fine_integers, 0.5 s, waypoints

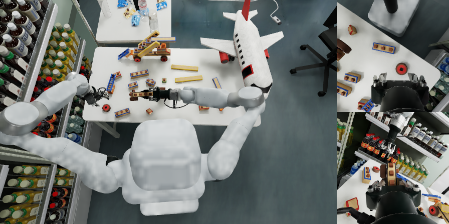R 467 117 131, 18 95 -25, 88 -4 47, 31. L 439 356 103, 6 -8 -99, -48 87 -10, 67. Camera -27 -25 1216, 32 -1 -95, -6 -100 -1
46728,11729,13117,-12610,-17374,-14985,3133,43902,35581,10338,-7699,30027,-1464,6732

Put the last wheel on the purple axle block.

46918,11442,12893,-10950,-18986,-16350,0,43815,36796,7443,-10095,29682,-98,6728
